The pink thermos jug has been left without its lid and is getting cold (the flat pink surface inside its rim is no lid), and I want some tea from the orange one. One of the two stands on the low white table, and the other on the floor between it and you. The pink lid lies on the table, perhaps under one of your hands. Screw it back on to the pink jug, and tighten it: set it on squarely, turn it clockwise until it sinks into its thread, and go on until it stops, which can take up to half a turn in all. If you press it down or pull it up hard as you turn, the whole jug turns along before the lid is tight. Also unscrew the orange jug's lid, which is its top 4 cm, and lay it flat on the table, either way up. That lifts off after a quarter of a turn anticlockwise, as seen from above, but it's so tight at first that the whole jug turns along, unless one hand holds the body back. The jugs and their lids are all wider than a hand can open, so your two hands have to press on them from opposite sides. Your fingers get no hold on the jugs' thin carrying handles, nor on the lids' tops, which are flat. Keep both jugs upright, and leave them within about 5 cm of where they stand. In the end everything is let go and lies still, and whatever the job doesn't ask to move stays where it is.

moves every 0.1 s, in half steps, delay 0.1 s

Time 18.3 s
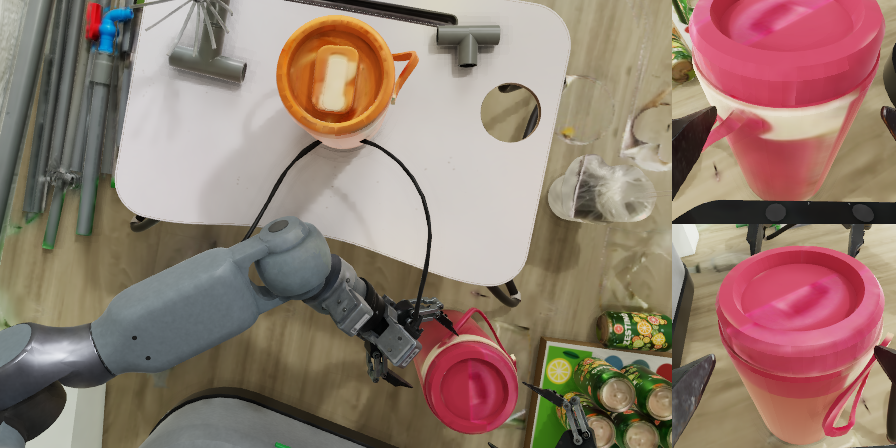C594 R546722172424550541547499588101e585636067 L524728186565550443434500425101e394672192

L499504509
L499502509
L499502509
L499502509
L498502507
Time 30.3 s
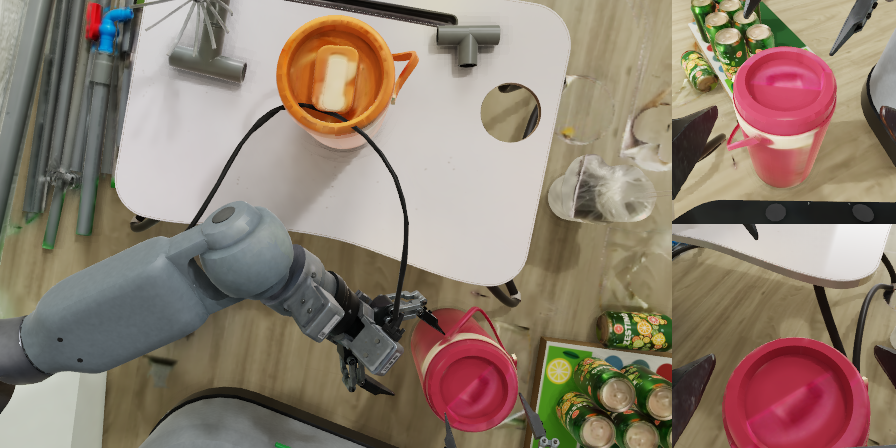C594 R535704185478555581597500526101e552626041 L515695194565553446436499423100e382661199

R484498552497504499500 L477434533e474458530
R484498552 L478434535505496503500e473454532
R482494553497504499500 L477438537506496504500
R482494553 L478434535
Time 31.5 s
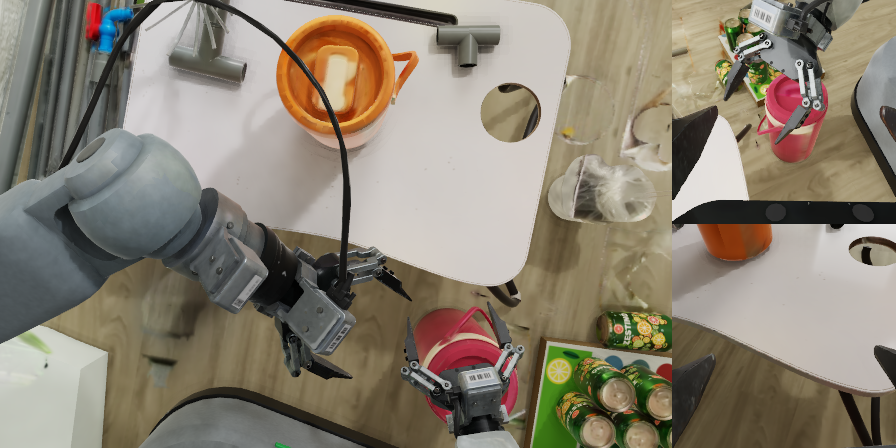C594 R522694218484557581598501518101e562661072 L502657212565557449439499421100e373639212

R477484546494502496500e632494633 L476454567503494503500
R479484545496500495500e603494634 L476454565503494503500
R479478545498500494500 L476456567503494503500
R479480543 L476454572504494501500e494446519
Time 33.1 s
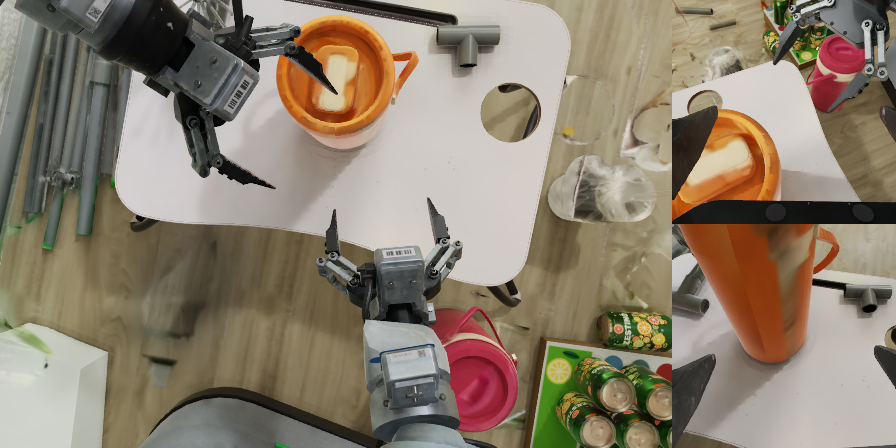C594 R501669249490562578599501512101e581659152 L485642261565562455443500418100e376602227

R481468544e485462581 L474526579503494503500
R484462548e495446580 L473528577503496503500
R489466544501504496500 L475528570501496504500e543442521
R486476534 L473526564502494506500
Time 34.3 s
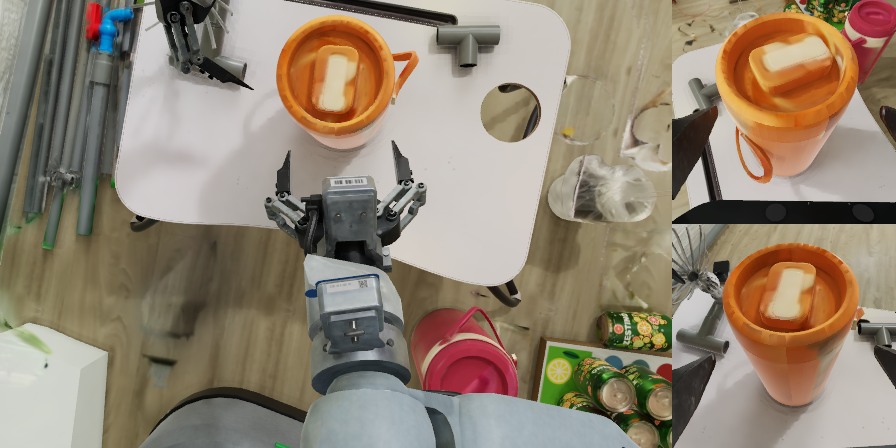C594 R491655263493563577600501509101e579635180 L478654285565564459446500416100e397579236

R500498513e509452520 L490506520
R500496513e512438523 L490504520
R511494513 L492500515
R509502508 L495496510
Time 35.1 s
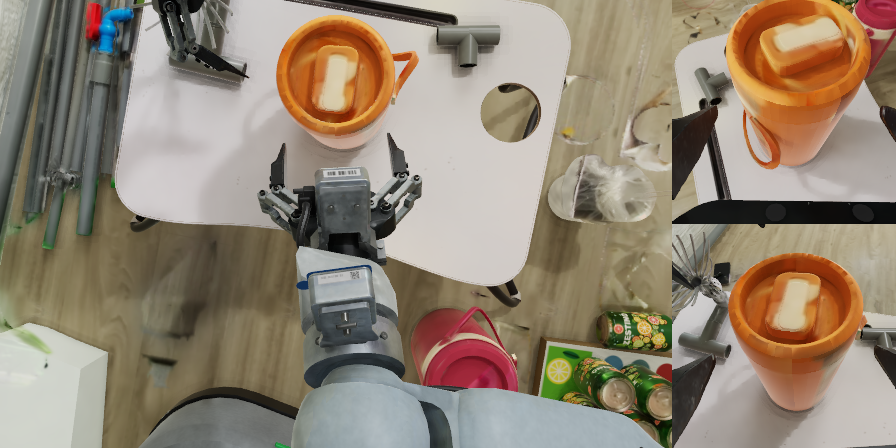C594 R491654265493564577600500509101e581627183 L476655288565565460447501415100e401576237

R506502504
hold
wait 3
R501510502 L501516497500500500500
R499520504 L505530496
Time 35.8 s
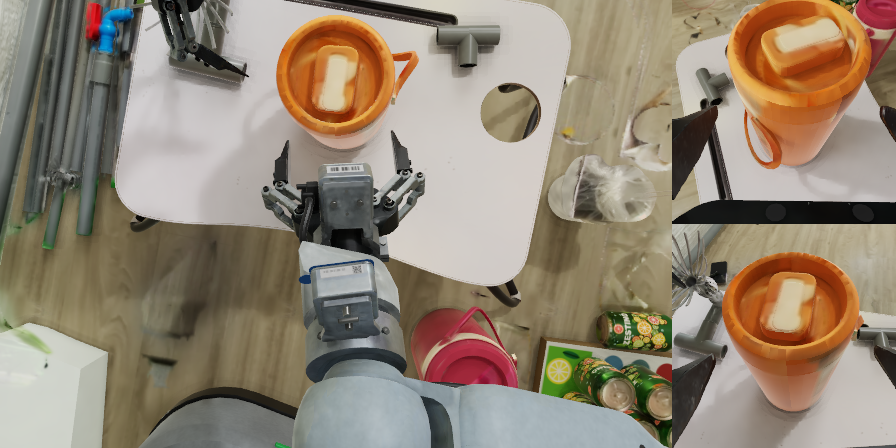C594 R491654265494563577600500508101e581626183 L476655288565565461447501415100e401576237

R500530506e506472506 L508544491
R501532508e507462508 L509548489
R507526515 L511550488
R503528516 L512550485496502501500
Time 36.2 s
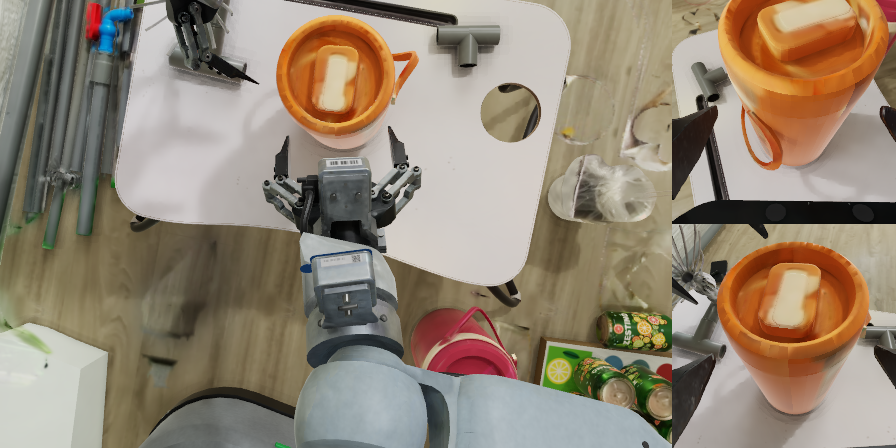C594 R491660268493563577600500509101e582623184 L478664287565565461447502415100e402579238

R501524521497502499495 L519544481496502501495
R499524522497500499495e494482513 L526538483498500501495
R498514513499500498487e499474511 L516520486500500500487
R501504504499500498490 L502510489498500501490e491508499
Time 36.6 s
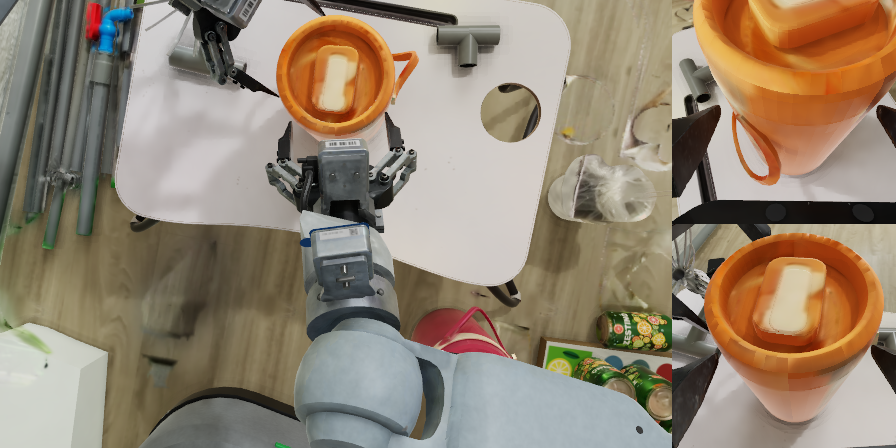C594 R491663271494564577600499508095e581622185 L482671284564565460447500415094e403582239

R497502499500500500490 L499502496500500500490e489508499
R497502499500500500490 L501502496499500498491
R500502500500494500491e512476498 L503502495497500499492
R502502499500488500490e522472490 L503502495497500499493
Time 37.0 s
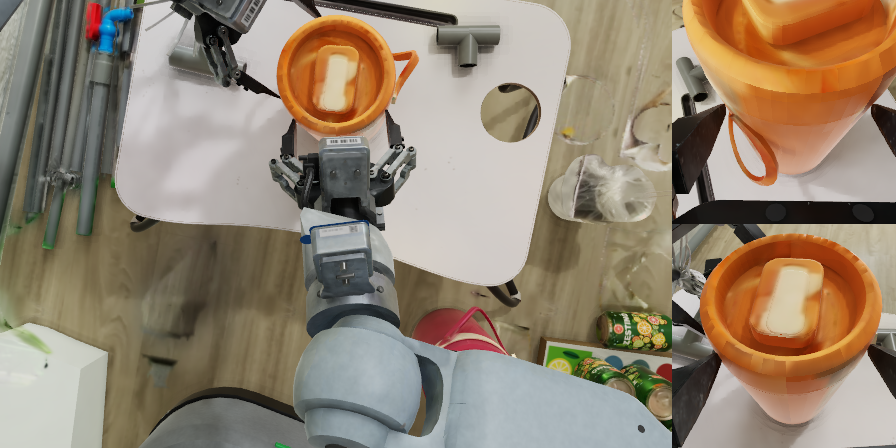C594 R491663272494564577600499509094e583619184 L481671284564565460447501415091e402582239

R504502499500480500490 L503504495498500501493
R504502499500474500490 L502504493498500501494
R504502501498468501490 L504502492498502501495
R504502501498462501490 L503502490
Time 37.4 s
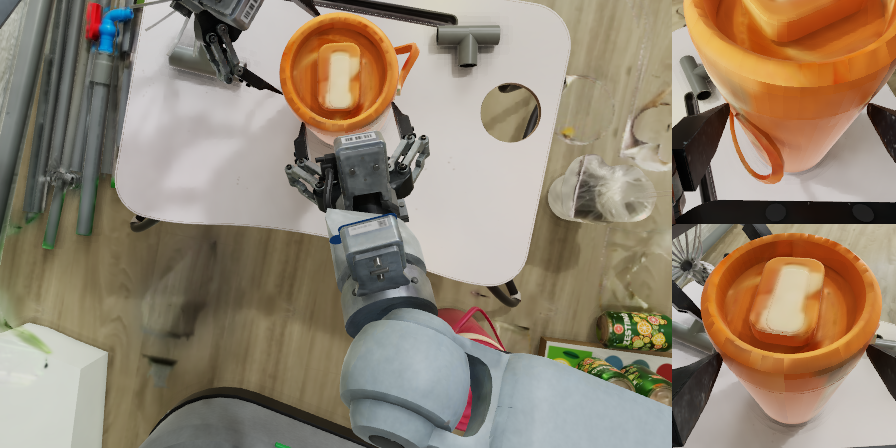C594 R493663272481564575596498526092e590613178 L481671285565566461448501415087e402582239

R503502503499460503493 L502502489
R503502501499462503494e533448468 L506502487
R501502502499462503494e524438477 L508502485
R501502502498460501505 L508502485
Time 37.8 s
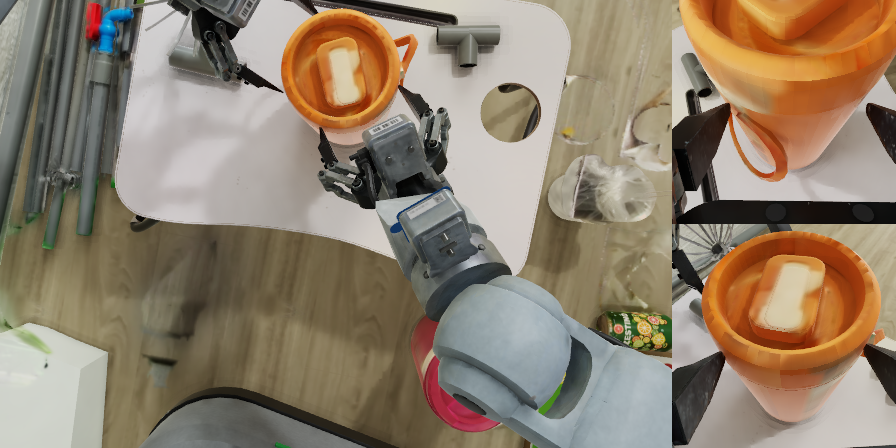C594 R496663273463564568587498549090e597607171 L481671286565566461448501414086e402582239

R501502504498460501500 L508502485
R504504507498462501500 L508502487
R504502507499462503500e493454511 L509502489
R503502509499462503500e486452520 L507502489
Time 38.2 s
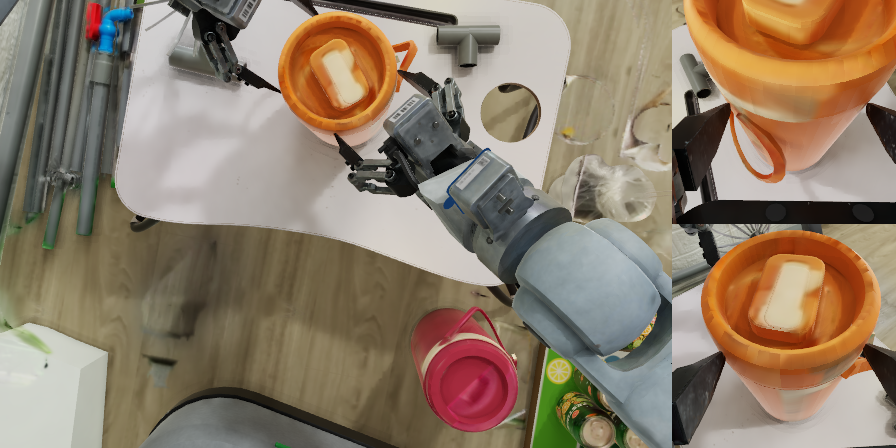C594 R497663274444564552567499574090e599599169 L481671285564566461448501415086e402582239

R501502510500462500500 L507502489
R499502511500462500500 L507502489
R499502511498462501500 L507502489
R500502513498462501500 L507502489
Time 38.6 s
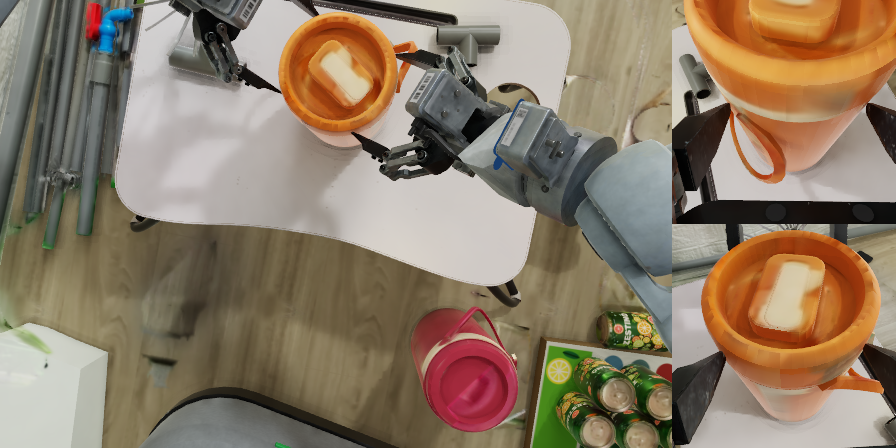C594 R499663276432564535544499590090e594593175 L481671285564566461448501415086e402583239

R498502513498462501500 L508502491
R496502514500462500500 L508502491
R496502514500462500500 L508502491
R494502515499462503500 L506502494
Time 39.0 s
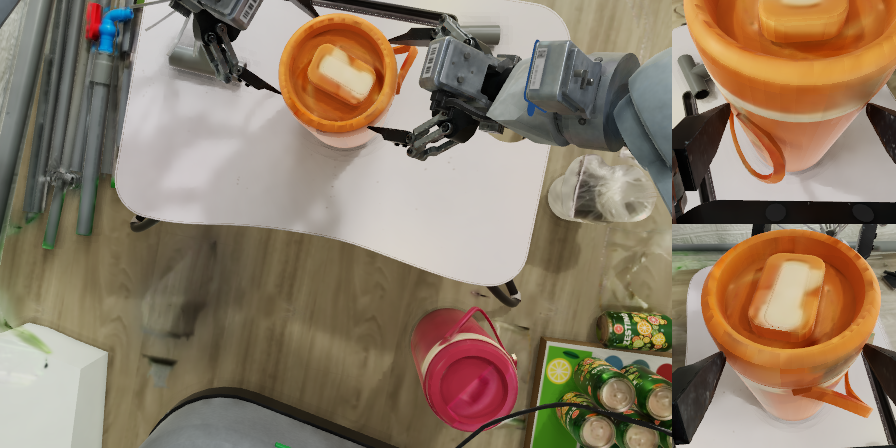C594 R499663278425565514517498598089e584593185 L481671285564566460447500415086e403583239

R494502515499462503514 L506502494499500498515
R493502517500464500513 L507502496499500498515
R505502513500480500510 L496500501500500500511
R520500514 L482498515
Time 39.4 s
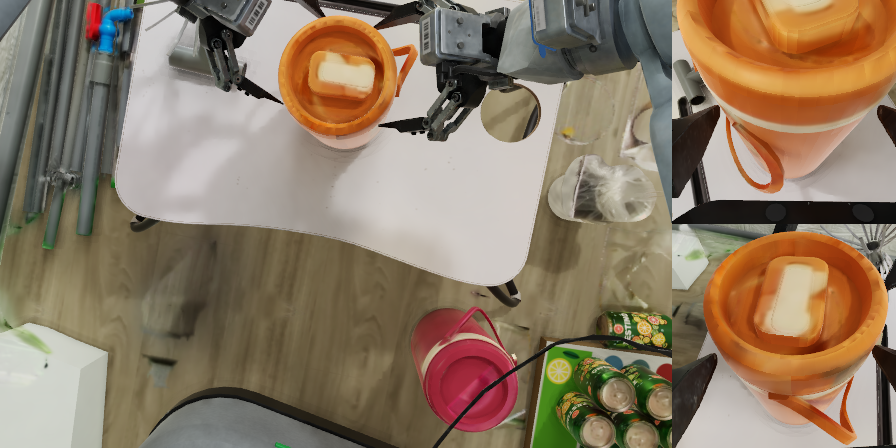C594 R498663279424564496494499600100e573596195 L482671283564565459446500416099e402583239

R528500501501516502500 L474492517500494500500
R521500488501530502500 L472488516500486500500
R509498471498532501500 L477484508502484499500
R488498466498528501500 L485484499502486499500
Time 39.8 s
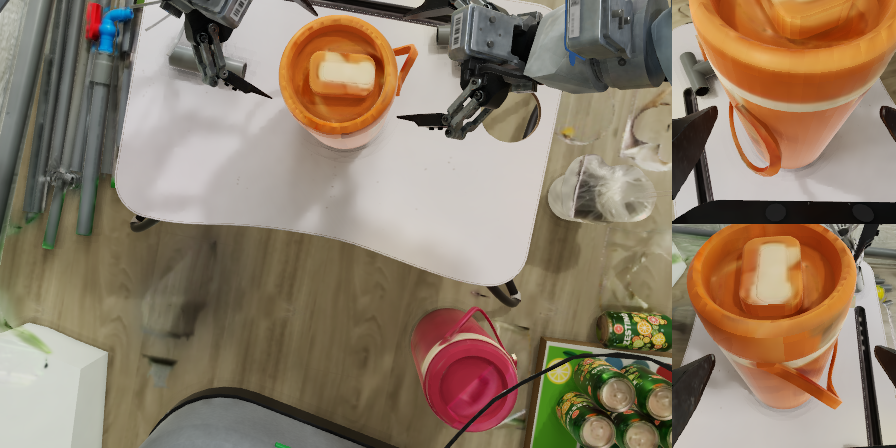C594 R505664281424564511513498599101e582595188 L479669286567565464452500412100e399581237

R480500465498528501500e564504440 L491484492500486500500
R483500468499530503500e558512440 L492484494501486502500
R479496469499528504500 L492484494501486502500
R477498470499524503500 L492486496500488500500
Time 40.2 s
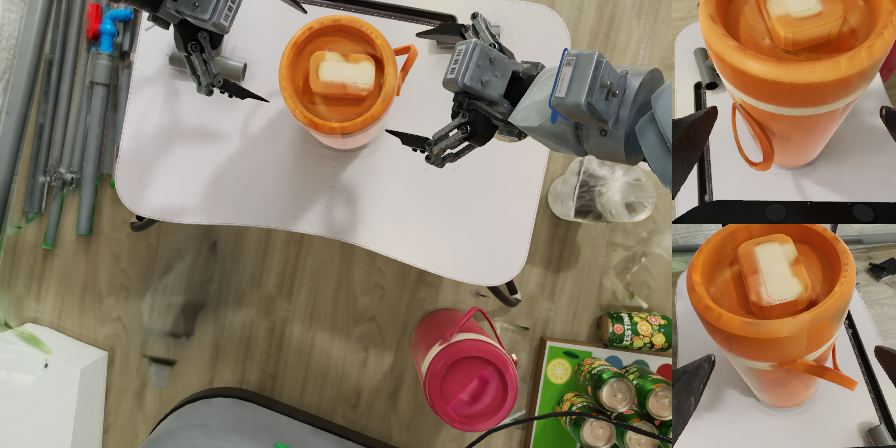C594 R504664277429564528536499593101e593595176 L478666284570565470461500408100e392576233

R482498477500516500500 L490492497500492500500
R481498481500514500500 L495494497500492500500
R481498487499518503500 L499490498500490500500
R478500486499520503500 L501490496500490500500
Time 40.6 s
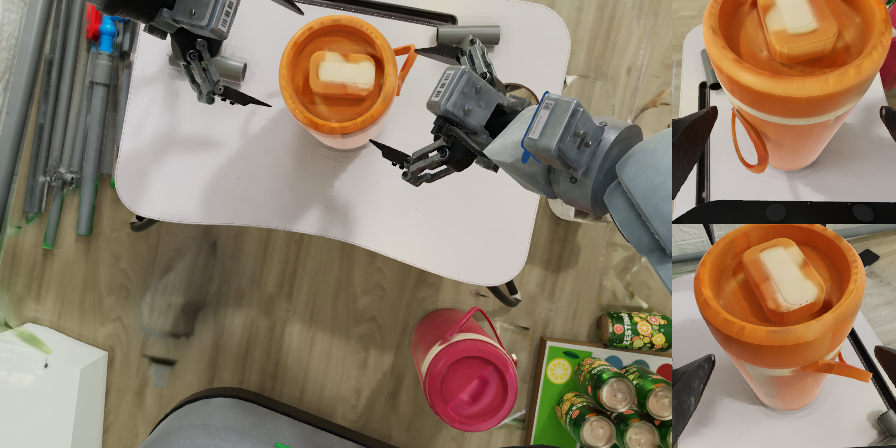C594 R502663275433564537547498588101e597595171 L479664283571565473465500406100e389574231

R483502489500512500500 L497494499501494502500
R486500490 L494498500
R494498496 L493500504e488506496
R497498497 L493502504e488508496
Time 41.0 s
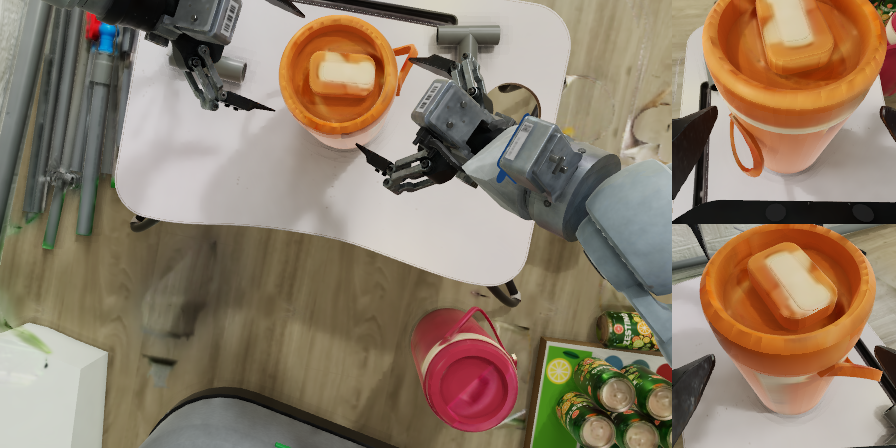C594 R500664274436564542554498584101e599596169 L479663282571565475468499405100e387573229

L496500506
L495500504
L495500504
L497500503
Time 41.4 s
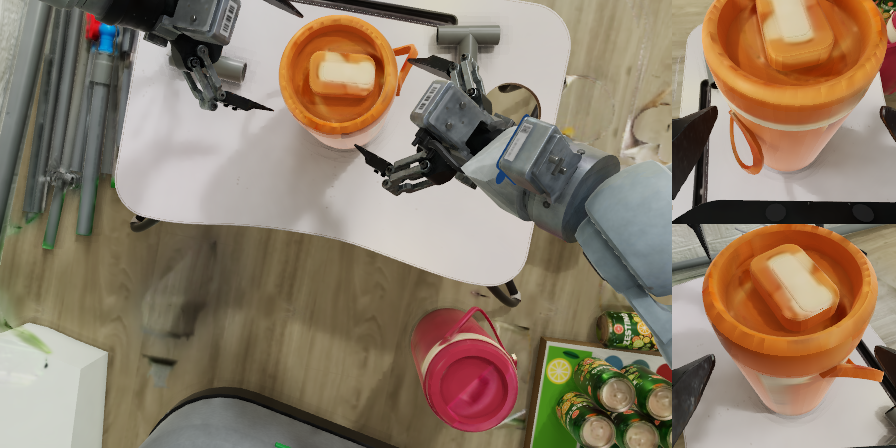C594 R500663274436564542554498584101e599596169 L479663283572565476468499405100e386573229

hold
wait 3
R492500507500500500494 L514500497500500500494
R484500514500500500494 L527500493500500500494
R487500511500500500486 L525500492500502500487
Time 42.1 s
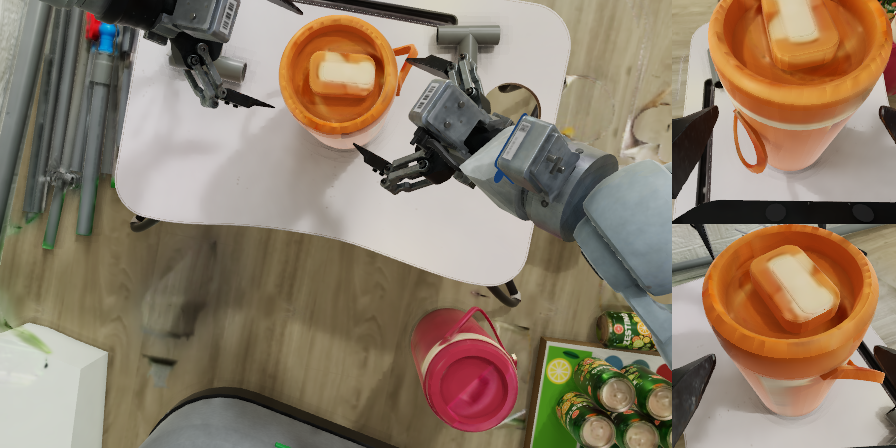C594 R498663275436564542554499584098e598596170 L480663283572565477469500405096e386573229

R496500506500500500489 L513498494499502498490
R501502504500500500490e496482506 L504500499499500498490
R499502504500500500491e494478506 L504500499500500500492
R499498504500500500491 L504496499500500500492
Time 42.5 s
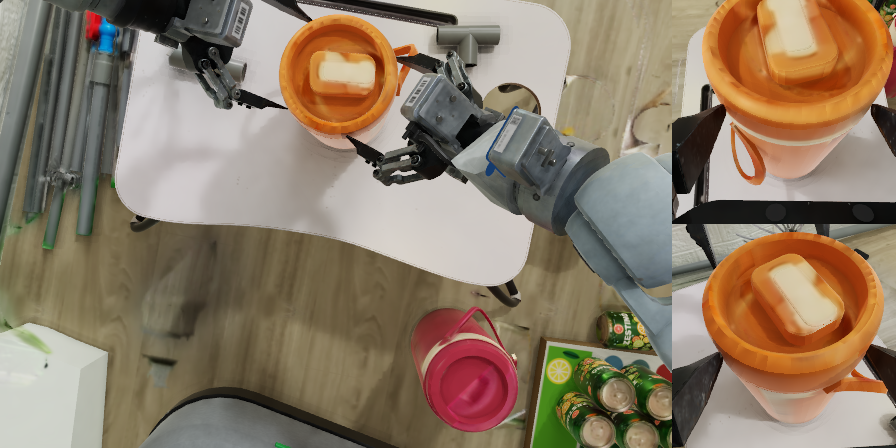C594 R498663275435564541554499584093e597595171 L481663282572565476469500405091e387573229

R499494504500500500491 L504494499500500500492
R499480504 L504480499
R499466504 L504466499
R499452504 L506452500
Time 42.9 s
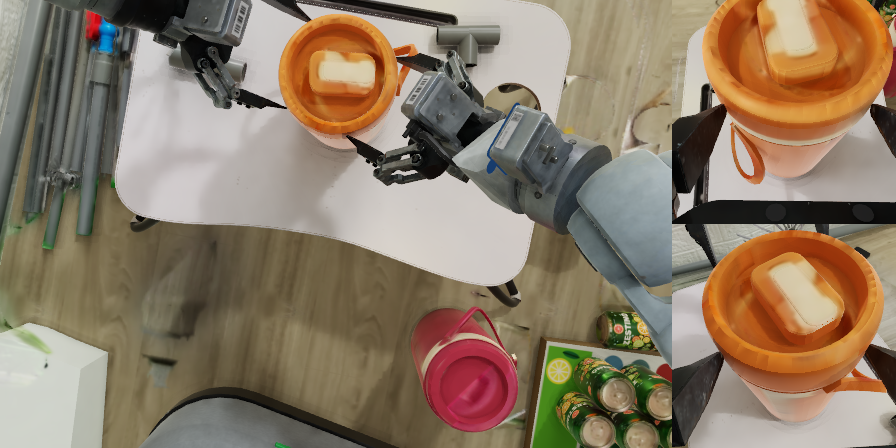C594 R498662275435565541554500584092e597593171 L481662282571566476469499405091e387572229

R499446504e499460496 L506446498
R499440504e496456495 L506440498e482492485
R499438504 L506440498e482494485
R497462503 L506460498
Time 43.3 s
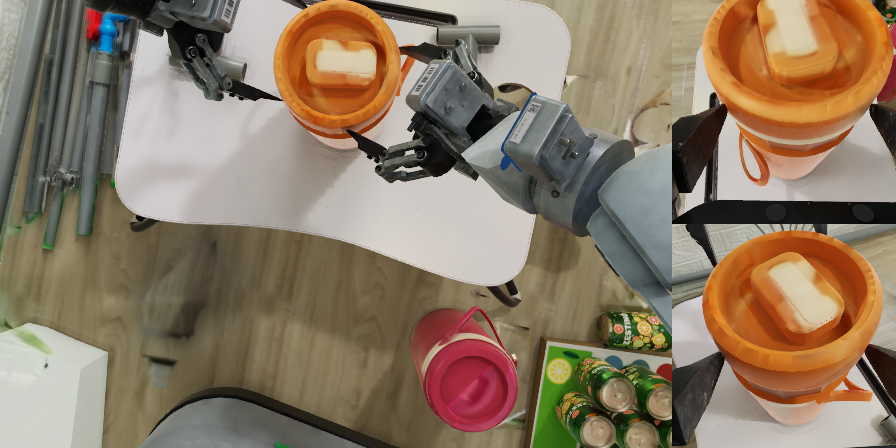C594 R498652275435564541554500584091e597587171 L481652283572566477469499405090e385570227

R497486503 L505484496501502497504
R496498501 L504496494
R496498501 L504496494
R496498499 L504498494
R496498499 L504498494
R496498501 L504496494
R496498501 L504496494
R496498501 L504498494
R496498499 L504498494
R496498499 L504498494
R496498501 L504498494
R496498501502500499504 L504498494
R504492488502496499490 L510492480499498498500
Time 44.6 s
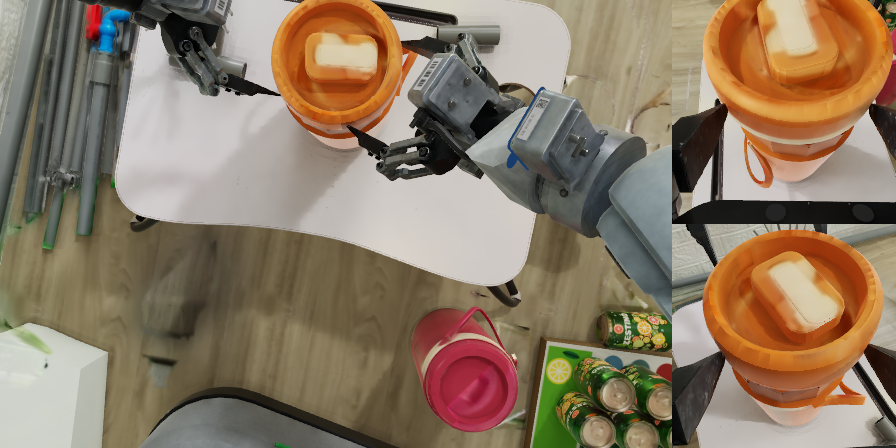C594 R498649275436564542554499584091e597585169 L481649283572566477469500405089e383569225

R511486475500494500490 L518486466497496499500
R521478461500490500504 L527478449498494501500
R526478453502488499500 L532476438500492500500
R526478447500488500500e519472456 L534476432499490498500
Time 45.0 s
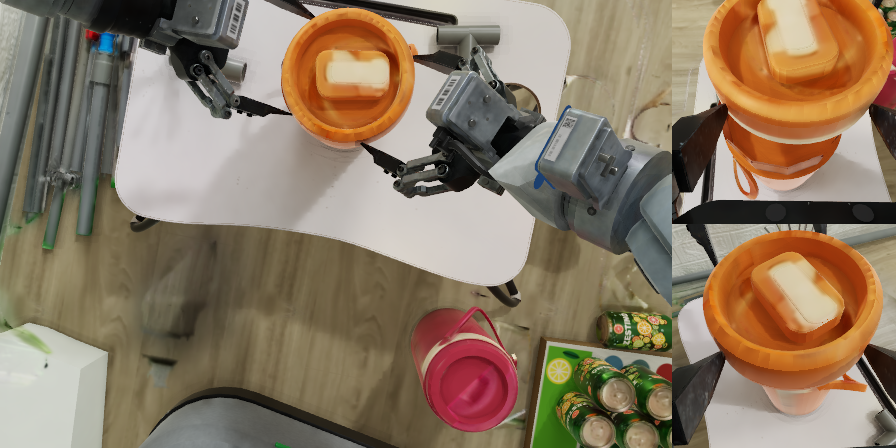C594 R502646270434564539550499587091e600583165 L485646277573566481474500403089e379567222

R526482445500488500500e517474456 L533482430497490499500e456506464
R528486444500488500500 L535484429499492498500e458512470
R530490445500486500500 L538486430501492497500
R528498446500486500500 L536494431499492498500
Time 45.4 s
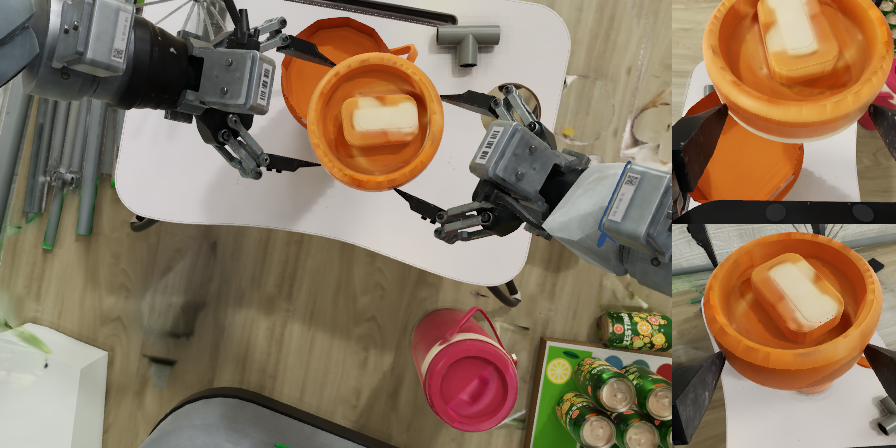C594 R509643258431565532542499591090e604580155 L492643264575565488484500401089e370568215

R528502444500488500500 L535500429499490498500
R526516445500488500500 L535512429497490499500
R524524447500486500500 L534522432497492499500
R521538455498486501500 L530534439497492499500e487528498
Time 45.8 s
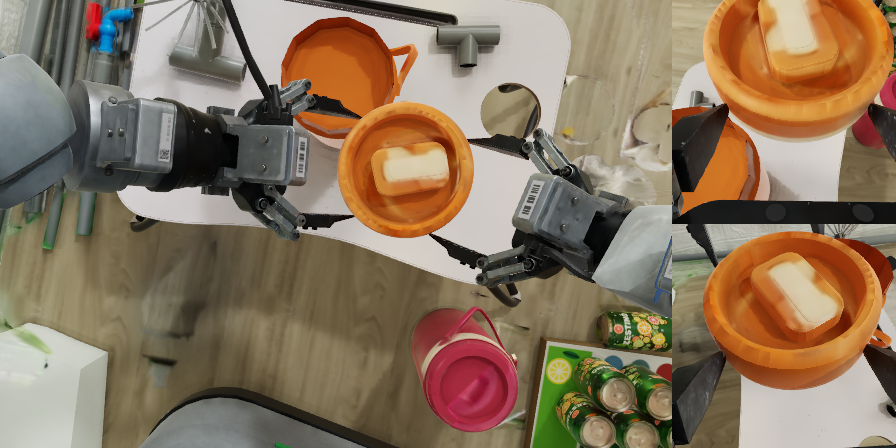C594 R516645249429565527534498594090e607581148 L498646253576565495492501400088e366570211

R518548460498486501500 L528542444497490499500e489532504
R514556468498486501500 L524552452497492499500
R511560475498488501500 L523556461499492496500
R507564483498488501500 L518560471499492496500
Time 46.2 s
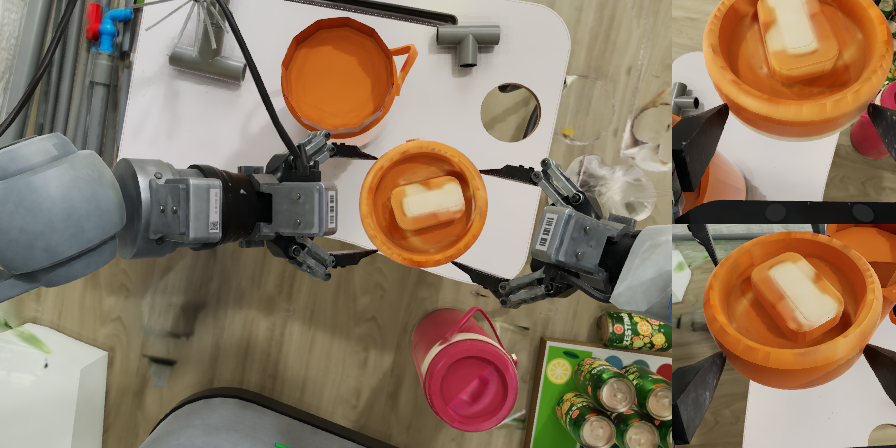C594 R521656243427565521526498597090e608585147 L502656246576565501501501400088e366574213

R502568487498488501500e500538519 L514564474497492499500
R500568494498490501500e498542524 L513564481497494499500
R497568497499490503500 L509566484497494499500e512534523
R496566501499490503500 L509566489497492499500e512538523
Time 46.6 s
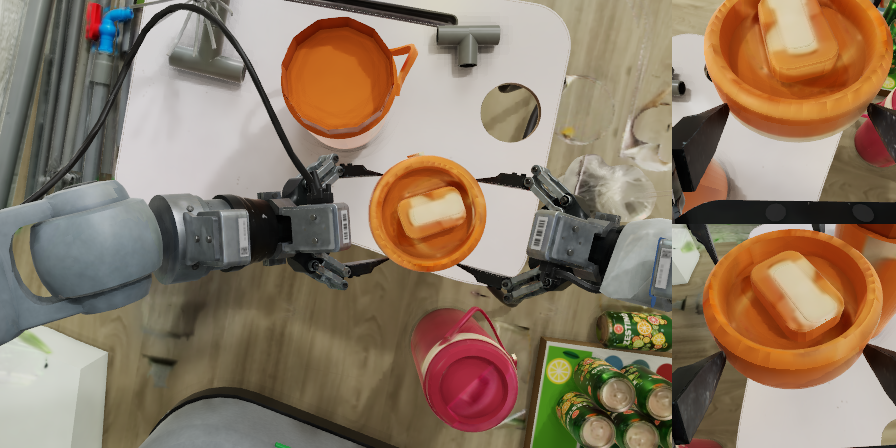C594 R523668242426565516520499598090e608590150 L504668243576565505507500400088e368578217

R496566501498490501500 L511564488497492499500
R497568505498490501500 L509564490499494498500
R496568508498490501500 L509564495499494498500
R494568508498490501500 L507566496499494498500
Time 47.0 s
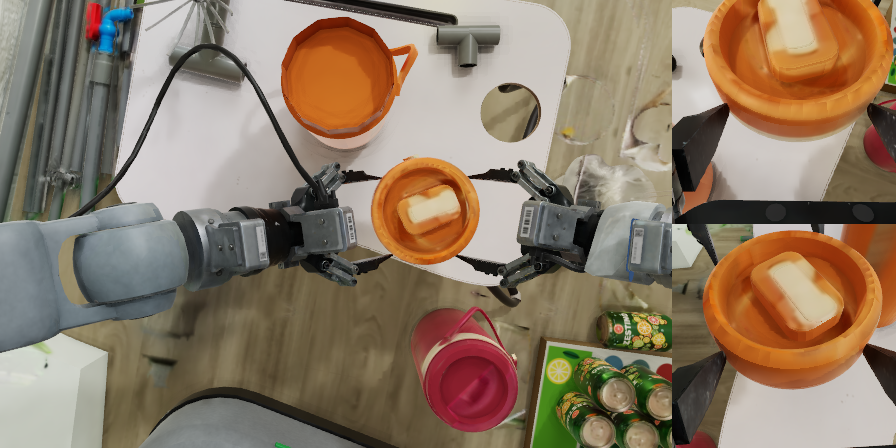C594 R523683243425566510512499599089e605597157 L504684243575565511515500401088e372585222

R494568508500490500500e482548534 L508564497499494498500e521542525
R492568509500490500500e481552532 L508564497499494498500e520546523
R494564513499492503500 L509564501499494498500
R494562515501492502500 L510562503499494498500
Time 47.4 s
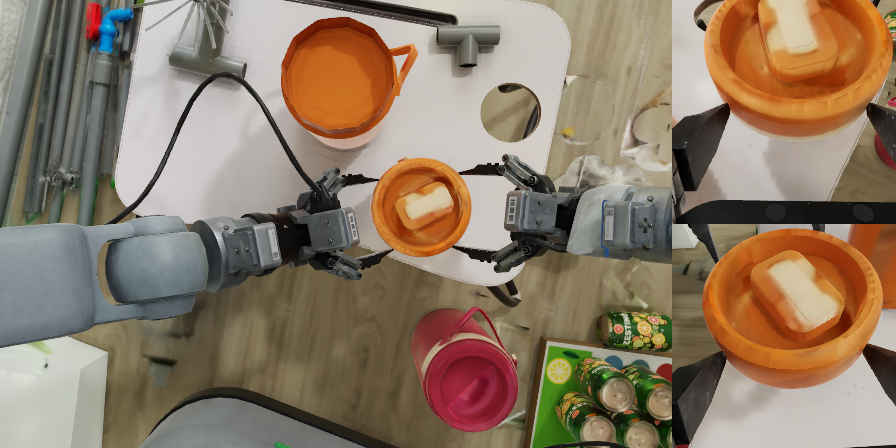C594 R524697245425566505506500600089e602605164 L505698244575565515520499402087e377592227

R492556513501494502500 L508556504
R492538507 L506538500499498498500
R493532504500496500500 L508528497e509528508
R493528504 L509526497e508528506
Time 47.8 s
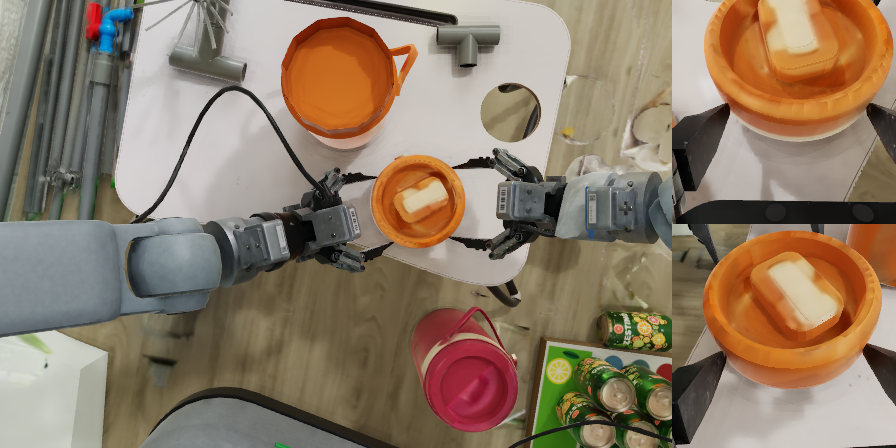C594 R524706246425566503503499600089e598610169 L505706245574564517523499403087e380597230

R491528505 L508524497499500498500
R492522503 L509518497
R492518503 L509514497
R492514503501498502500 L509510497
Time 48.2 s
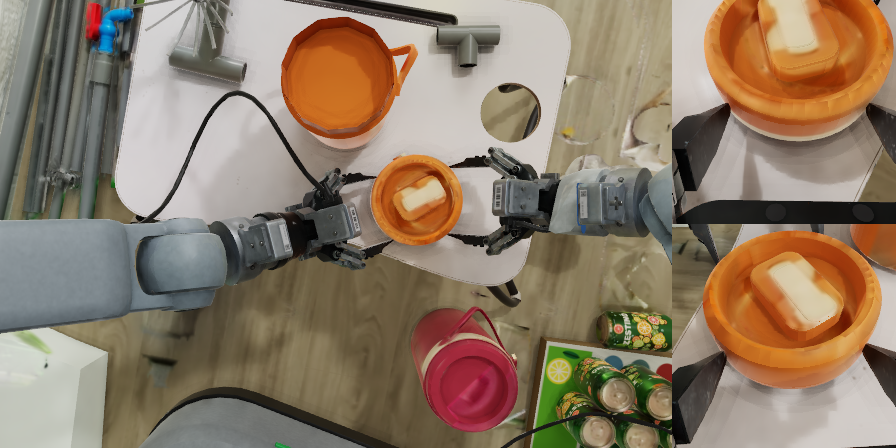C594 R524711247425566502502500600089e596613171 L505712245574565518525499403086e382601231

R491512503 L508508497
R492512501 L509508495
R492514501 L509510495
R492510501 L508508493
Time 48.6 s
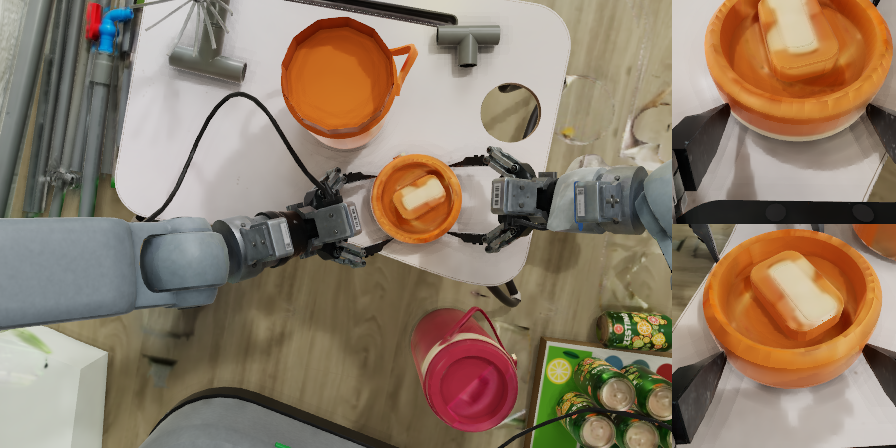C594 R524714247425566501501499600089e595615172 L505714246575564518525499403087e383603232

R489506499 L506506494
R489506499 L506504494
R489506499 L506504494
R489506499 L506504494
R489506499 L506504494
R489506499 L506504494
R489506499 L506504494
R489506499 L506504494
R489506499 L506504494
R489506499 L506504494
R489506499 L506504494
R489506499 L506504494
R489506499 L506504494
R491506499500500500514 L504504492500502500514
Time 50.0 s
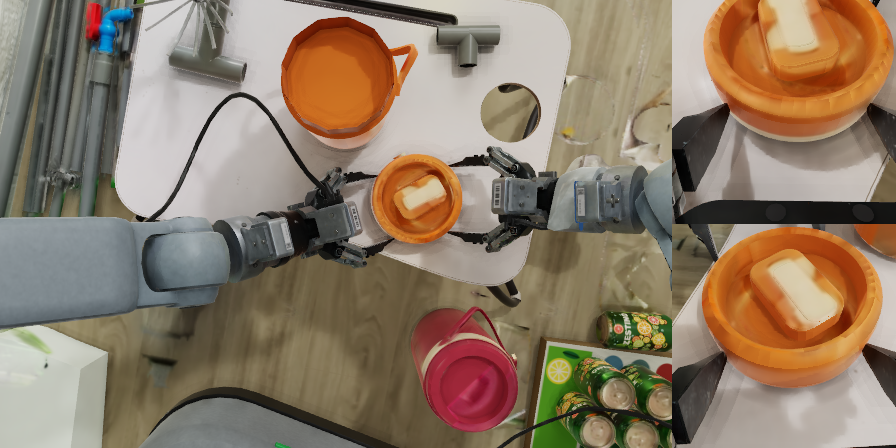C594 R524714247425566501501499600089e595615172 L505714246575564518525499403087e383603232

R494506500500500500513 L502504493500502500514
R503502497498498501510 L491498492500502500510
R520496497 L479496494
R532482502 L469484496
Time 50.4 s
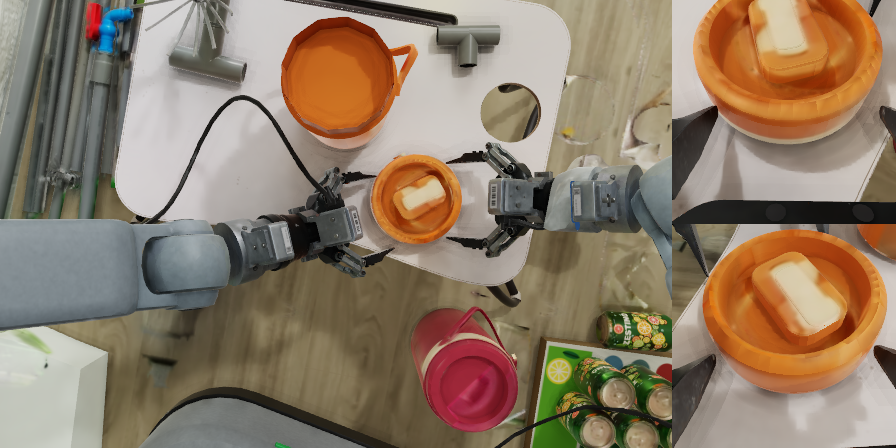C594 R524714247424565500500500600101e595615172 L505714244576563517523499403100e382603231

R535466503 L468470494
R538450506 L466456494
R535444503 L465450491
R522464501 L477468495e459492467
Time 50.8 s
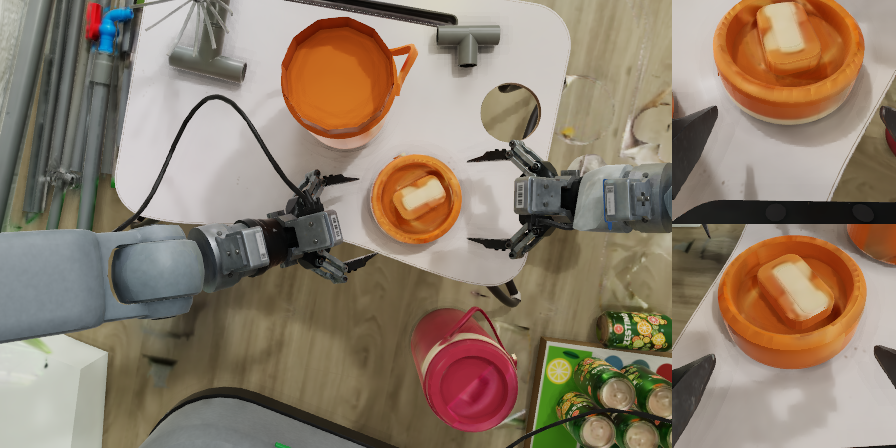C594 R530707247424565500500500600101e597613170 L499707243575563517523499403100e375599226

R509488501 L493490498e482504485
hold
L496504499
L494506502
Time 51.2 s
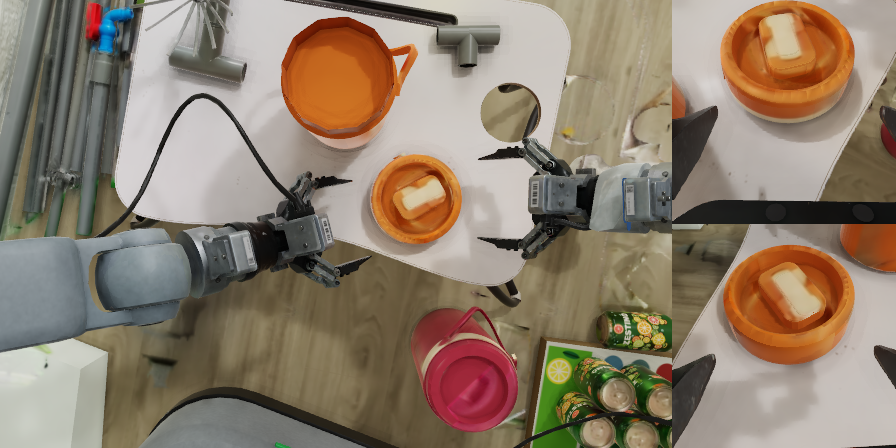C594 R532704247424566501500500600101e598610169 L497704242575563517523499403100e370598223

L494506502
L496504501
L496502501
hold
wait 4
